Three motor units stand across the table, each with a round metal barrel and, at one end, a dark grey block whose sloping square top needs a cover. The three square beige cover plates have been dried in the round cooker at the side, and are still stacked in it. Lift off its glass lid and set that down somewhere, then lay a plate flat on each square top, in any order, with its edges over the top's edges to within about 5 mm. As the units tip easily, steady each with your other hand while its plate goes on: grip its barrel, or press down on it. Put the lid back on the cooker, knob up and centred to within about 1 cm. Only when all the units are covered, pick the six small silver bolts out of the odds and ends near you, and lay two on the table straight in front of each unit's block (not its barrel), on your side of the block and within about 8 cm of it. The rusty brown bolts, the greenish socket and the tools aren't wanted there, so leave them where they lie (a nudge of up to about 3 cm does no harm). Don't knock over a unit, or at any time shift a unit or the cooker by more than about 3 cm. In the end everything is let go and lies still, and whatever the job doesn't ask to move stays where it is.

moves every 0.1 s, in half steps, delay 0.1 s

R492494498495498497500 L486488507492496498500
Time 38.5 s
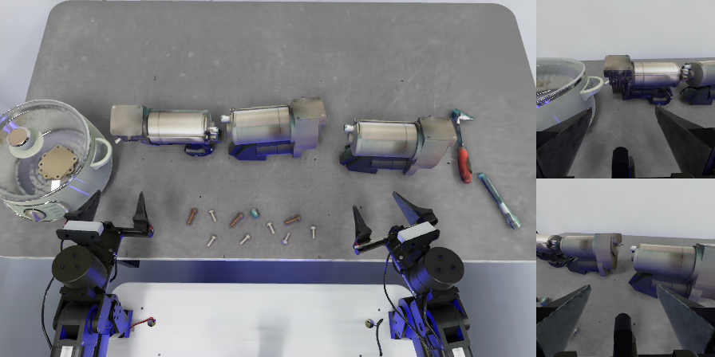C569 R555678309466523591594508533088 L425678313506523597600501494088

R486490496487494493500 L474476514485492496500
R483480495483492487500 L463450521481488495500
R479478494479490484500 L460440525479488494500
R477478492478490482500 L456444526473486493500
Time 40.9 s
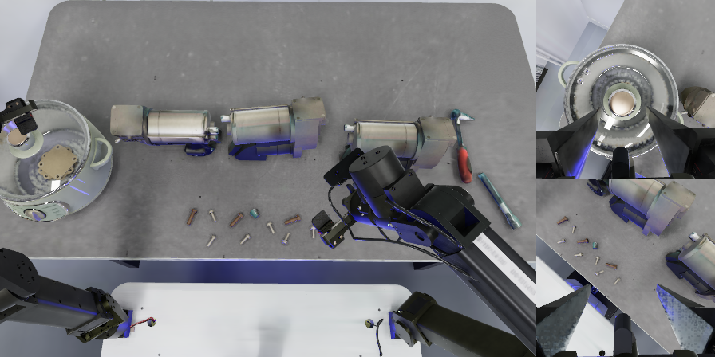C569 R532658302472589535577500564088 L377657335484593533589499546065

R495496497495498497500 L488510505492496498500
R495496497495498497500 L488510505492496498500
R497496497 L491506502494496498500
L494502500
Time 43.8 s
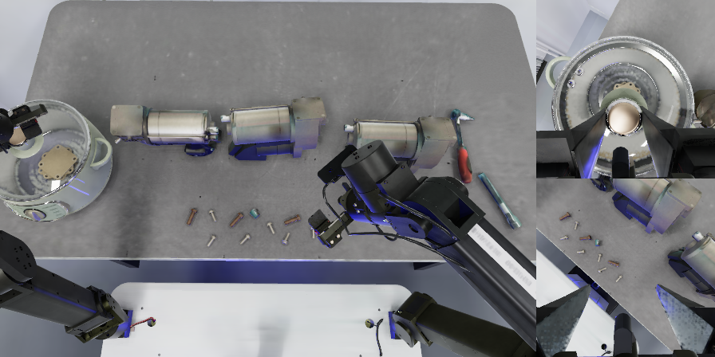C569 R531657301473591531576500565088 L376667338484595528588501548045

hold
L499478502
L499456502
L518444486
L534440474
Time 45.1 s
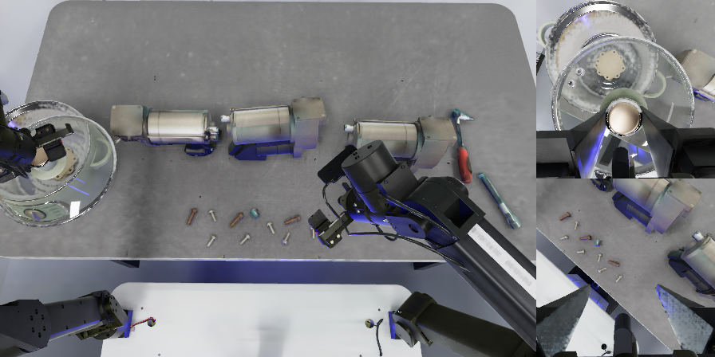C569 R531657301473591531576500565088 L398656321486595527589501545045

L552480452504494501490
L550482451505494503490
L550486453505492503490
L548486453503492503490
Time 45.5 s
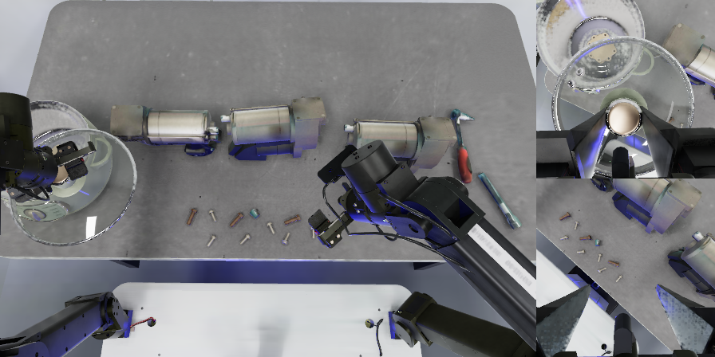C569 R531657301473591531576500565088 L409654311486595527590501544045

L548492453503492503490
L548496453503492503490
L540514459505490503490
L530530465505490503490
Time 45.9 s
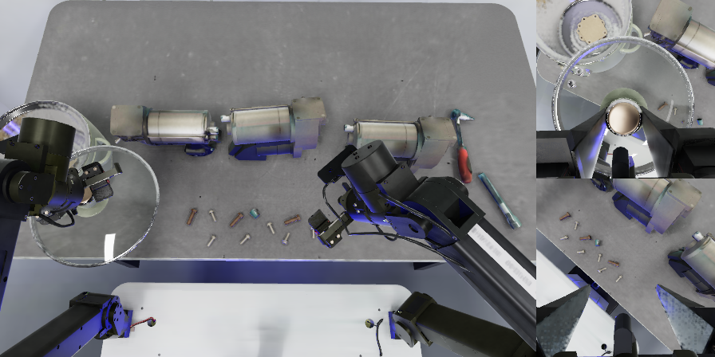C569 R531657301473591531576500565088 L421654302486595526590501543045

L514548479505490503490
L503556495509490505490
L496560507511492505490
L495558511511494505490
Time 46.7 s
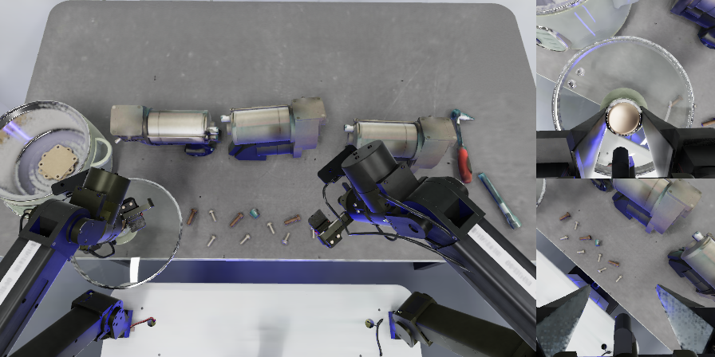C569 R531657301473591531576500565088 L426681296485596524589503545045

L492530514510496503490
L494524515510496503490
L494526515510496503490
L493528511507496504490
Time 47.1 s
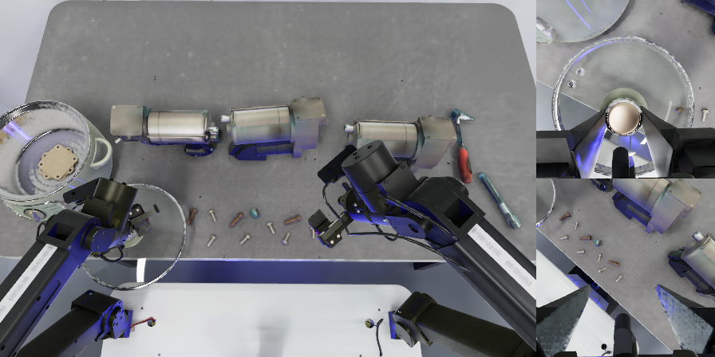C569 R531657301473591531576500565088 L425691296485596525589502546045

L493518513507496504490
L494512515509496505490
L492510514509496505490
L493506513507496504490
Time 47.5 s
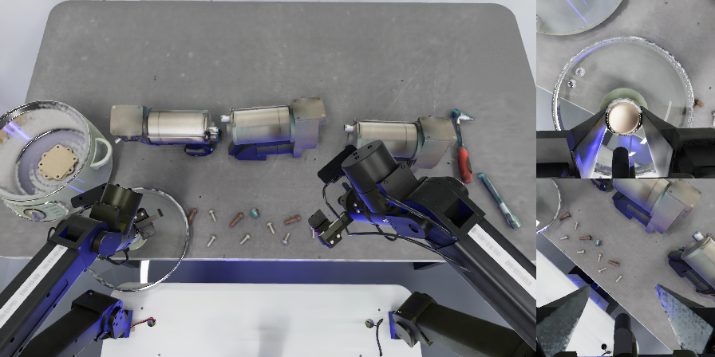C569 R531657301473591531576500565088 L426697296485596526589502545045

L491504512507496504490
L491504512507496504490
L491506510507496504490
L493502513507496504490
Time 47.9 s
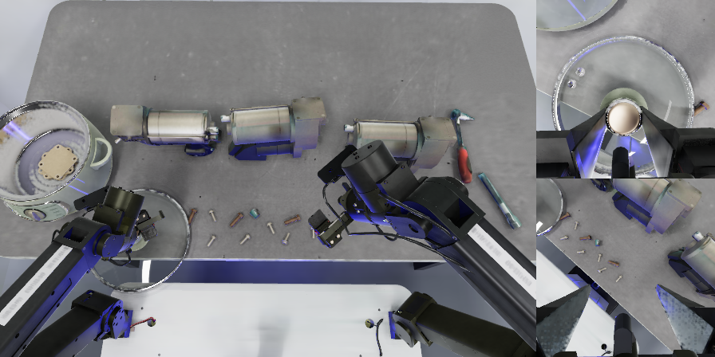C569 R531657301473591531576500565088 L426700296485595526589501546045

L492498508505496505536
L493498504503496505536
L494498500501496502528
L494500498499496502509
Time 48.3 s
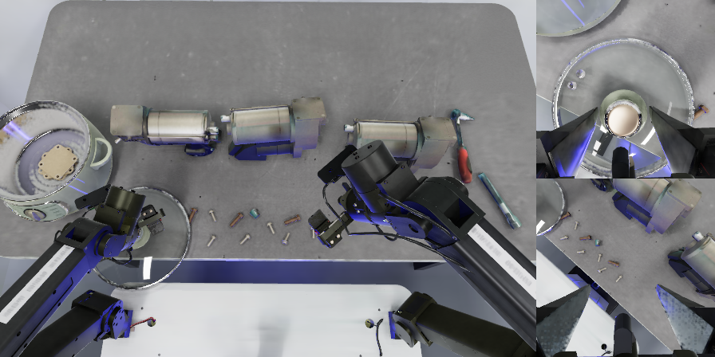C569 R531657301473591531576500565088 L425700298484594529589501546076

L494500498
L494498498
L496498499
hold
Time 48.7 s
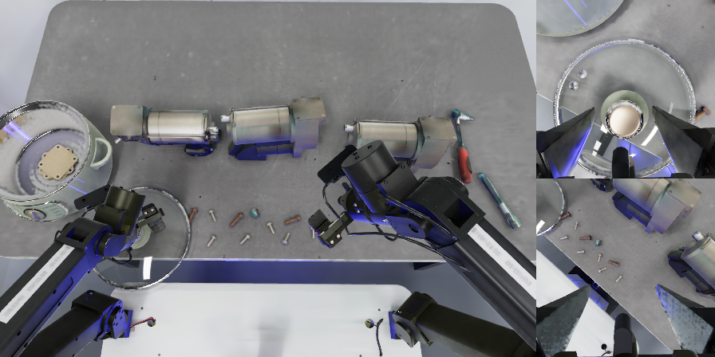C569 R531657301473591531576500565088 L425700298483594528588502547080

hold
hold
R482502512501498502500 L500480500
R466504526 L500460500
R448504540505496505500 L483446508500506500500
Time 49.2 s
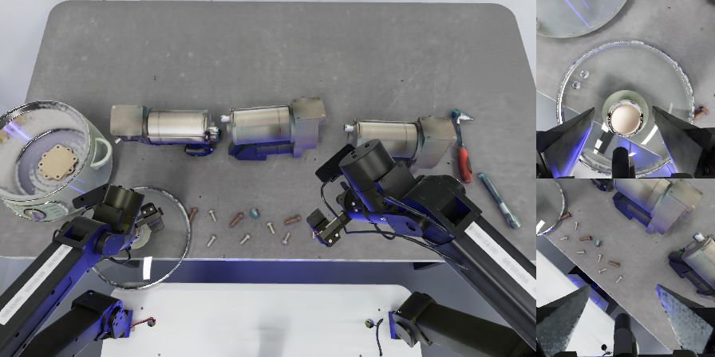C569 R529658302473591531576500565088 L425697298483594528588502547080

R441504544508498508500 L468442512498512501500
R457500530507498506500 L480462507496514499500
R456500534507498506500 L477470508494518498500
R447502542507498506500 L467466514494520498500
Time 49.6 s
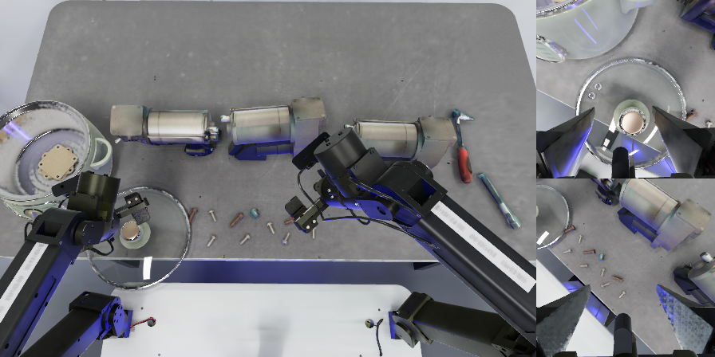C569 R520659308470590533574501567088 L419688300483594529589502545080

R437506550509498506500 L460458525499524498500
R437504550508498508500 L463458523497526497500
R437502551508498508460 L463458523497526497500
R435504551508498508460 L463456523497526497500
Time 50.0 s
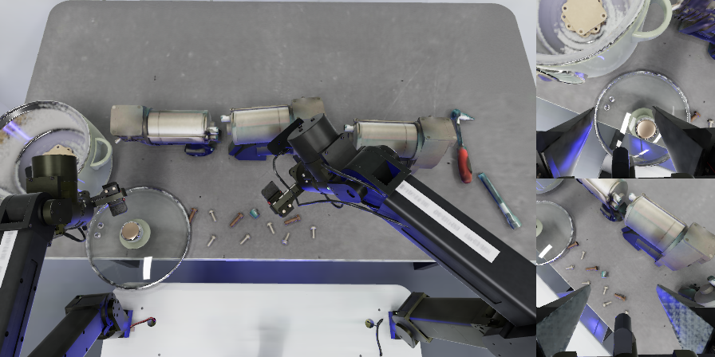C569 R509661317466587535573501568081 L410679305487595529593502536080

R435504549508498508460 L462458525497526497500
R435504549509498506460 L462460527497528497500
R435504549509498506460 L461464531499528498500
R435506549509498506475 L460468533499528496500
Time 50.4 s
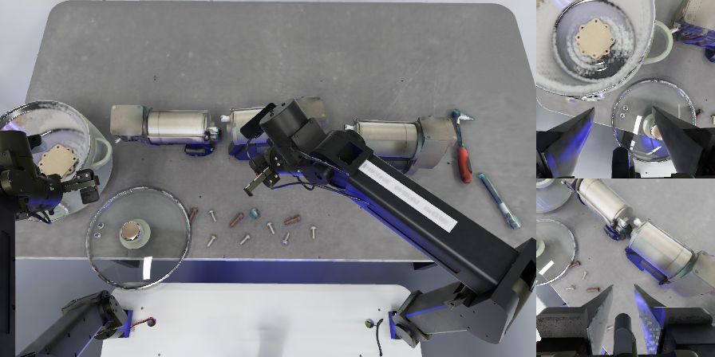C569 R497662325462584538572501570016 L401671310490596528597503524080

R437506550509498506494 L459476539499530496500
R435506549509496506500 L458482543497530495500
R435506549509496506500 L459496545497532495500
R437508550509498506500 L462508548499532496500
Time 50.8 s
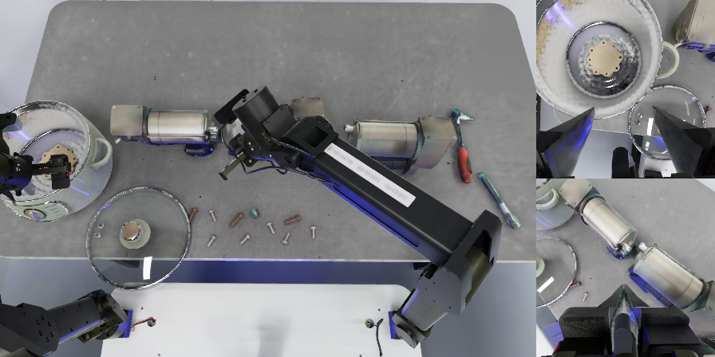C569 R485663334458581540571502571000 L391667317495596526600503509080

R435508549507496506500 L468524549499530496500
R435508549507496506500 L472532552501528496500
R436510547507496506500 L475540553501524496500
R439510544507496506500 L480542551503522495500
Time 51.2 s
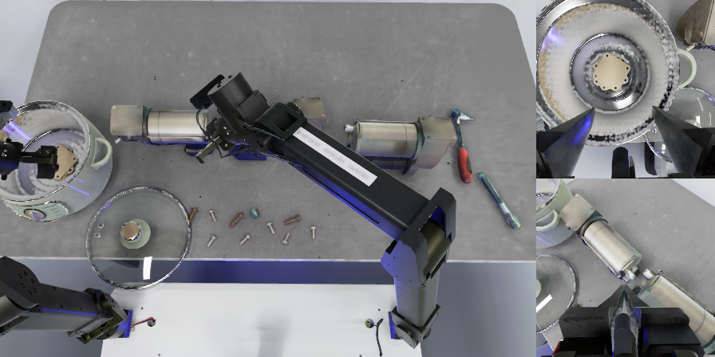C569 R473665344454578543570502572000 L383672325500597523600502493080

R460508527505496503500 L491528535503516495500
R467508524505496503500 L494524531505514495500
R462506525505496503500 L494524531505514497500
R462510525 L492528531503512497500
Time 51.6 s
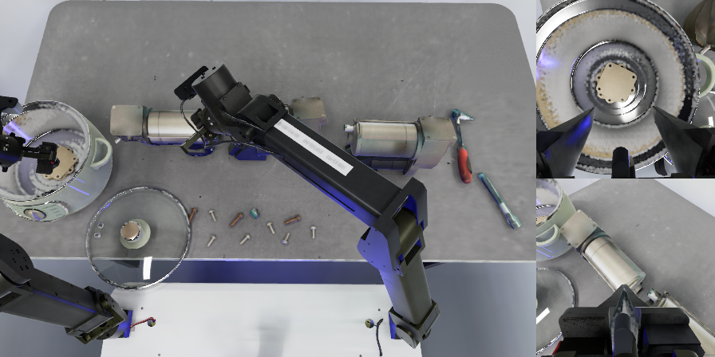C569 R465665349451575545569502573000 L379678331502597523599501485080

R470512519502496501500 L495522528503512495500
R477512515 L498516524503510495500
R482512512502498501500 L501514521503508495500
R485514509 L502512517503508495500
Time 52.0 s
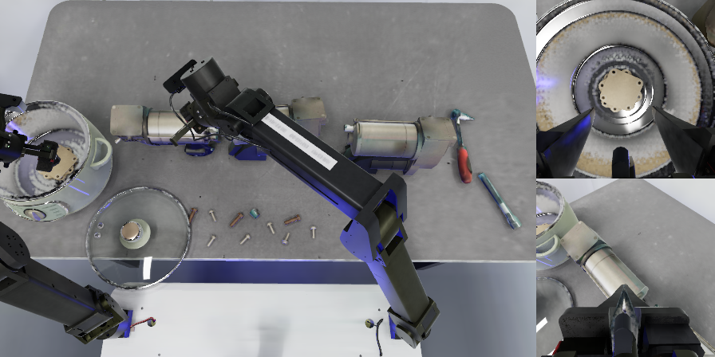C569 R460666353449573545568502573000 L377682334503597522598501480080

R485510510 L502512517503508495500
R482510512 L502512517503506495500
R485512510502498499500 L502512517503506495500
R488514507 L504510516503506495500
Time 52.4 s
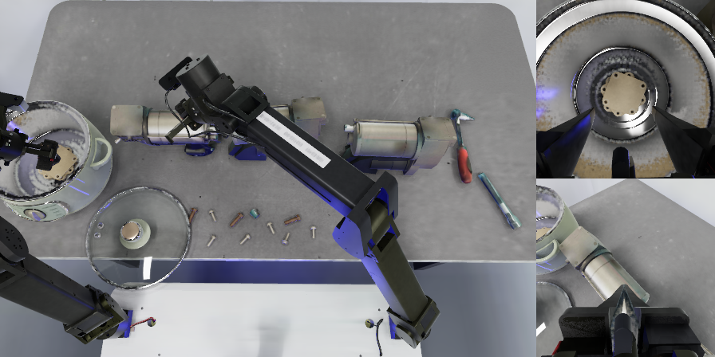C569 R457666355448572546568502574000 L376684336504597522597501478080

R493512504 L505506512503506495500
R498510501 L508504508503504495500
R498512501 L508502508503504495500
R498512501 L508502508503502495500
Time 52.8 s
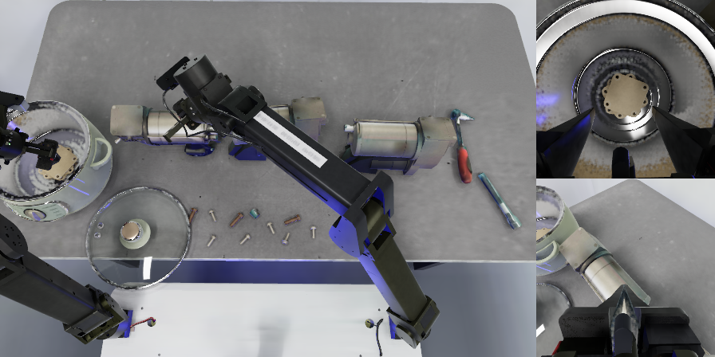C569 R456666356448572546567502574000 L376684337504597522597501476080

R498510501 L509502506503502495500
R499508502 L507502506
R499504502 L505504503
L504502501
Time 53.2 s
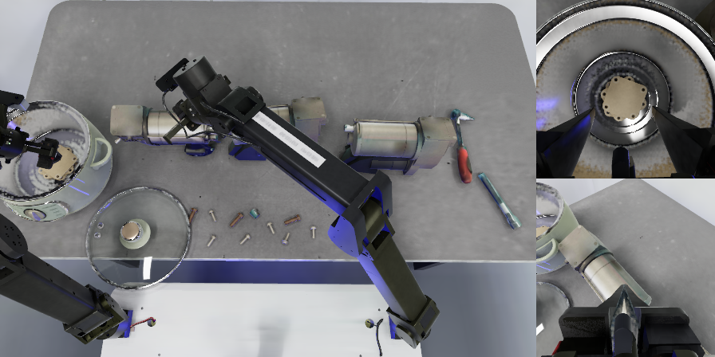C569 R456667355448572546567501574000 L376684338506597524597500476080

hold
hold
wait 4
L501508502498512499500
L503516505498522499500
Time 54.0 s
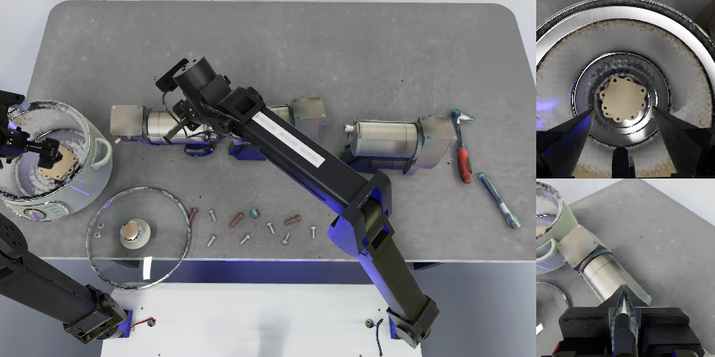C569 R456667356448572546567501574000 L377685338507597523597499475080

L503522505500532500500
L502524507502538501500
L502528509502538501500
L500530508502534501500
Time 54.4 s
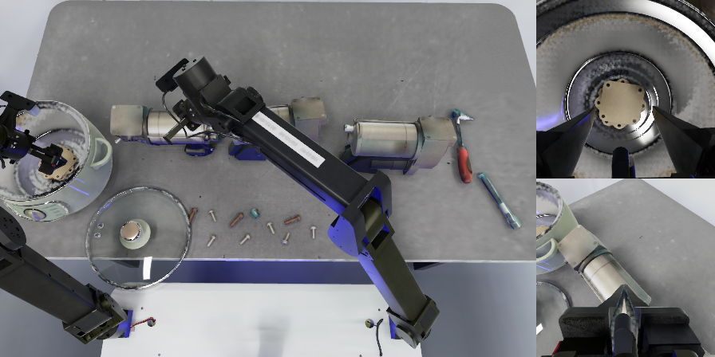C569 R456667356448572546567501574000 L378690339512597521590498456080

L500524508502528501500
L498520506502516501500
L497516503
L498514501
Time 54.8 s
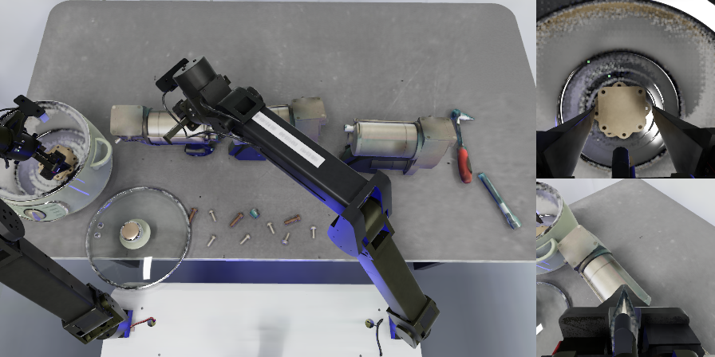C569 R456667356448572546567501574000 L378694340515597519582498443080

L500516500
L500516500
L499516502
L498510501
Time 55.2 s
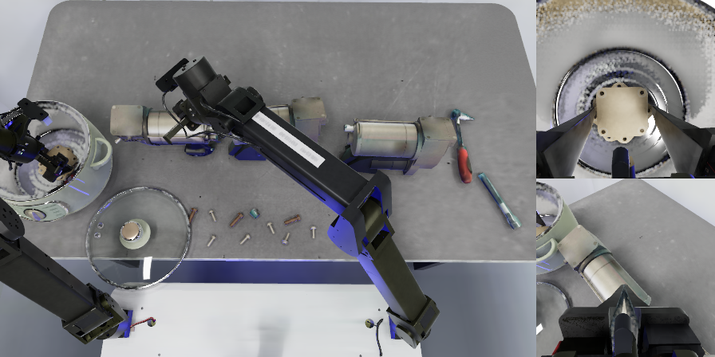C569 R456667356448572546567501574000 L378697340515597519582499443080

L500506500
L500506500
L499506502
L499504502
L500504500500500500475
L500504500500500500475
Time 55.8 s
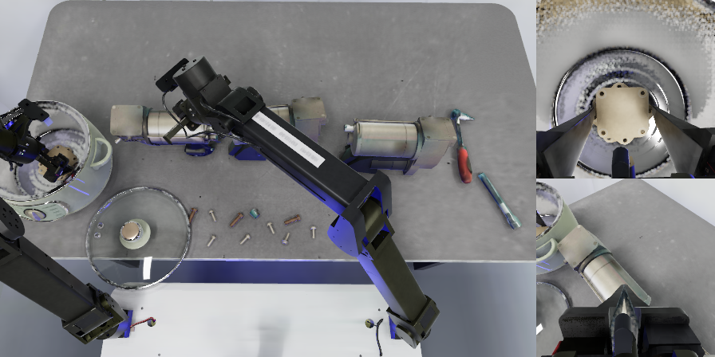C569 R456667356448572546567501574000 L378698340515597520582499443075

L503504497499500498486
L503504495499500498486
L503502497499500498486
L503502497
L503502497
L503502497
L503502497
L503502497
L503502497
hold
L502502499
L502480499
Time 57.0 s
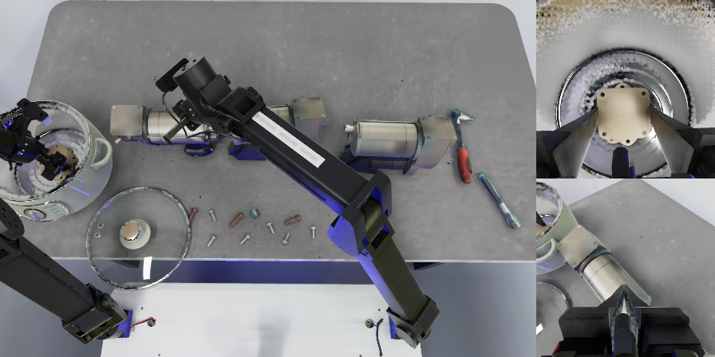C569 R456667356448572546567501574000 L377698341515597521582500443070

L503458497
L513434497502492499490
L515416506512486503490
L514414510515484504490
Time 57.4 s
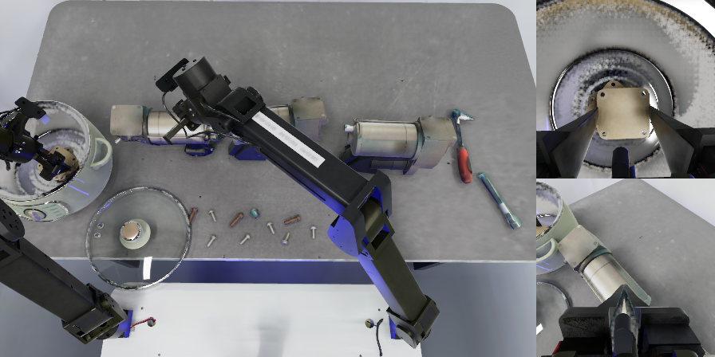C569 R456667356448572546567501574000 L380693338517597518583495445070

L516416508514482502490
L519416507514478502490
L521418508516478502490
L531424506518476503490
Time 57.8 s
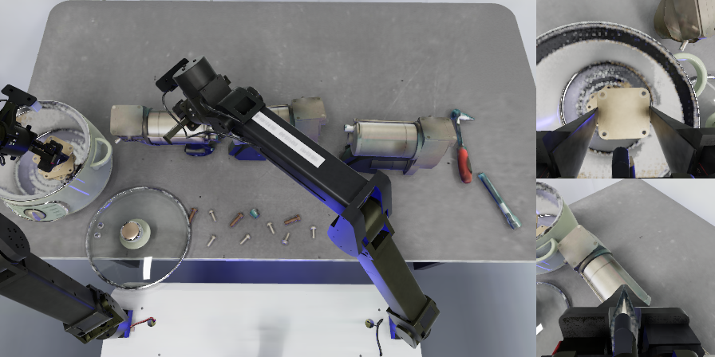C569 R456667356448572546567501574000 L385680338516596525589497454070

L540428504518474503490
L526448505514482504490
L530460506515480504490
L543464503515476504490
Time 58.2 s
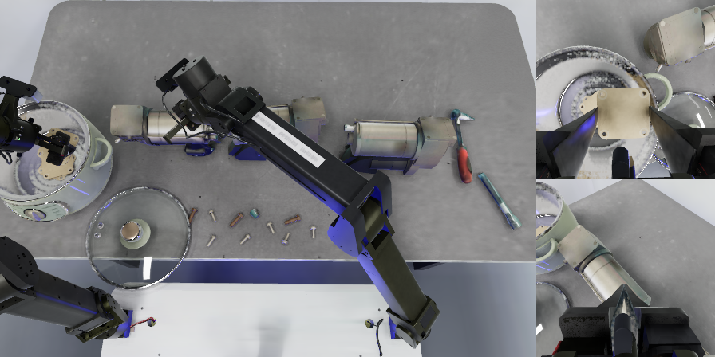C569 R456667356448572546567501574000 L393671337514594531594498465070

R499510502 L559462505520474503490
R501520504 L558468507522472504490
R501534504 L554478506519472505490
R500538506 L551478510521472506490
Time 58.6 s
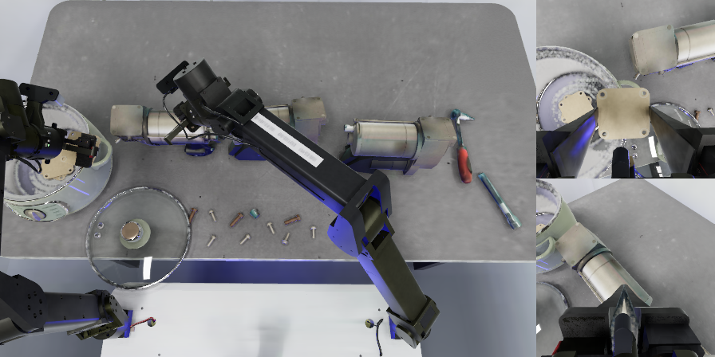C569 R456670356449573546567501574000 L407669335510592537597498477070

R500522506 L526478513519478505490
R501516504 L519476515519480505490
R502520501 L521478514519482507490
R505520497 L526476513517484505490
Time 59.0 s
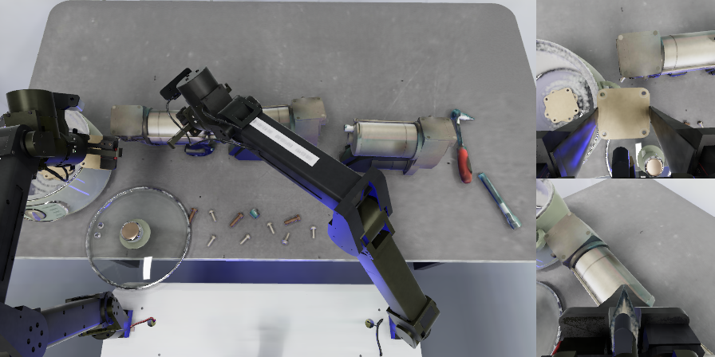C569 R456676357449573546567500574000 L415670333506591541599500487070

R502512499 L517474515517486505490
R504514499 L508474517517486505490
R505518497 L506474516517488505490
R507520496 L504474518517488505490
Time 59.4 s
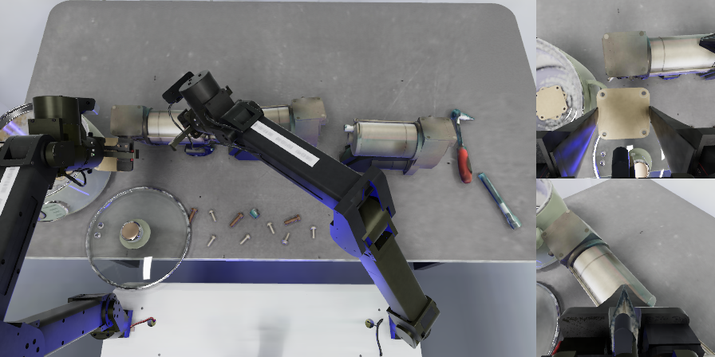C569 R456677357448571547567500574000 L421671332503590543600500492070

R508522494 L504472518517490505490
R508524494 L502472517517490505490
R510526492495500497500 L504472518517490505490
R510526492495500497500 L499472518515490504490
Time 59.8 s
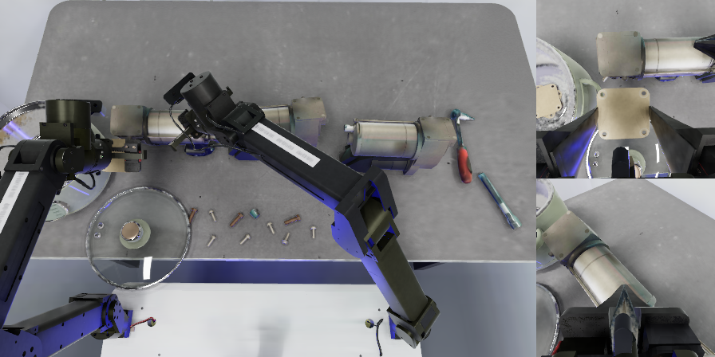C569 R456677357447570548567500574000 L424671332502589545600500495070

R510526492493500494500 L493472519515492504490
R510526492491498494500 L489472518515494504490
R510526492491500494500 L489470520515496504490
R510526492493500494500 L490470520515496504490
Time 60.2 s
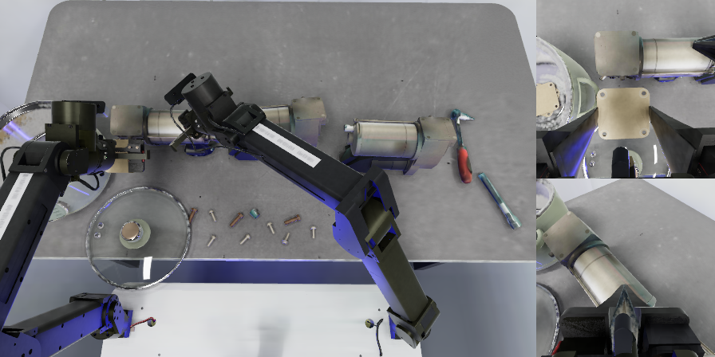C569 R456677357446569548567501574000 L425671332501589545600500497070

R510526492493500494500 L490470520515496504490
R510526492493500494500 L492476516512496503490
R508524494493500494500 L495484509508498502490
R508524494493500494500 L497492503
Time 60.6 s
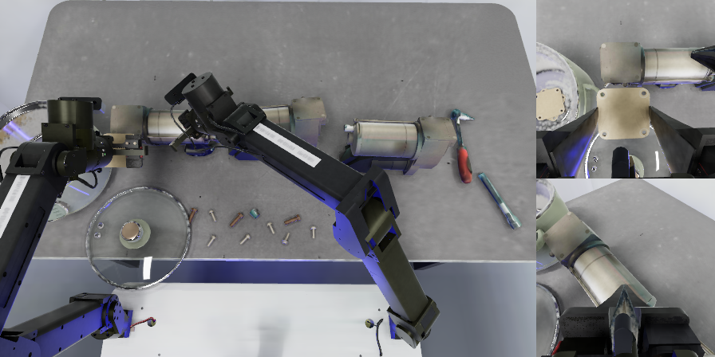C569 R456677357446569548567501574000 L424669334499587550600502498070

R508524492493500494500 L498496501
R508524494493500494500
R508524494493500494500
R510524494493500494500
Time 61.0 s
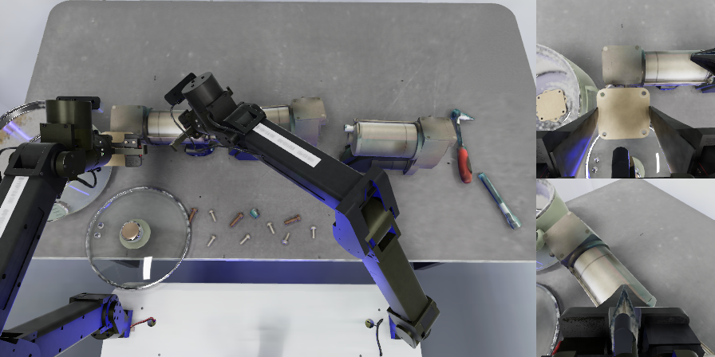C569 R456677357446569548567501574000 L424668334499586551600502498070

R508524494493500494500 L499500520
R508524492493500494500 L500502539498498499490
R508524492495500495500 L501502560
R508524494495500495500 L500502564
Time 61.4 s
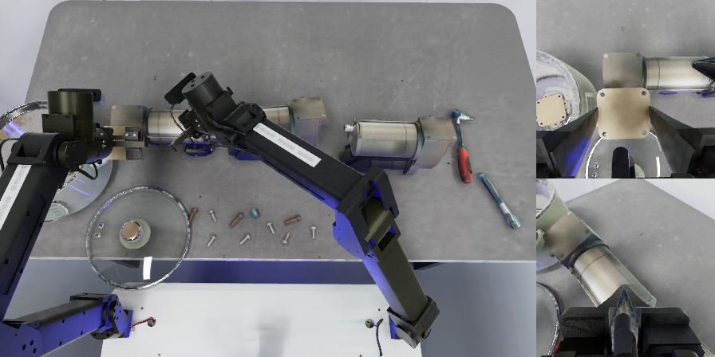C569 R456677357446569548567501574000 L424668339499586550600502499070

R508524494493500494500 L499502543
R508524494493500494500 L501506535499498502490
R508524492493500494500 L501508535
R508524492493500494500 L501510535
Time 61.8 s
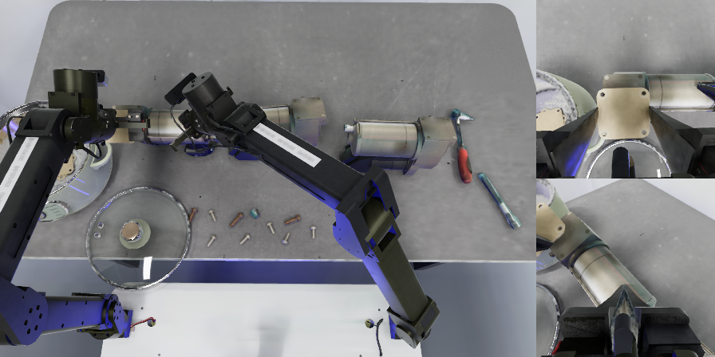C569 R456677357446569548567501574000 L423669348498586550600503500070

R508524494493500494500 L501508529
R508522494495500495500 L501512519
R508522492495500495500 L499516510
R508522494495500495500 L500518508
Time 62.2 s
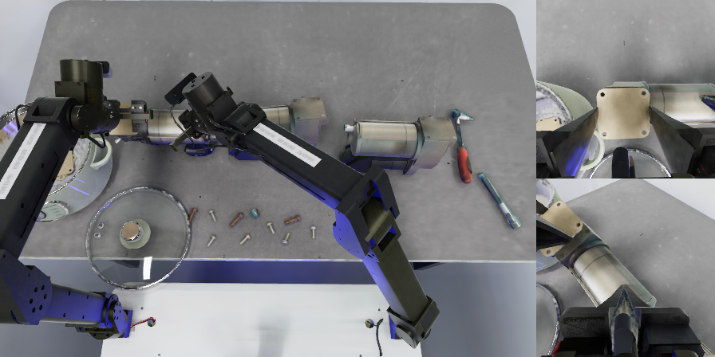C569 R456677357446569548567501574000 L424670353497586551600503500070

R508522494493500494500 L500522506
R508522494493500494500 L501522504
R508522494493500494500 L499522504
R508522494495500495500 L499516504
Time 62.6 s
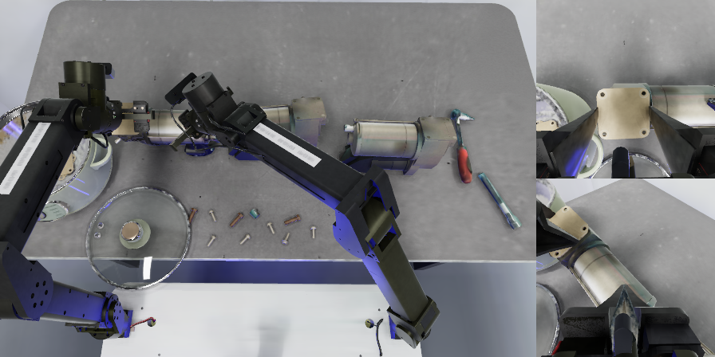C569 R456677357446569548567501574000 L423673354497586551600503500070

R508522494495500495500 L499512502
R508522494495500495500 L500508500
R508522494495500495500 L501508498
R508522494493500494500 L501508498
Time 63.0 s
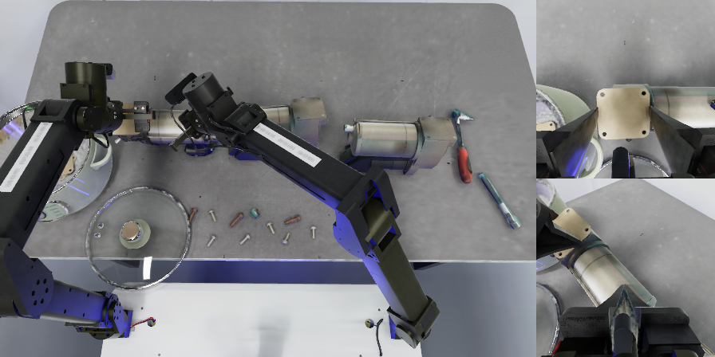C569 R456677357446569548567501574000 L423673355497586551600503500070

R508522494494500492500 L501508498
R508522492493500494500 L501506498
R508522492495500495500 L501504498
R508522494495500495500 L501504498
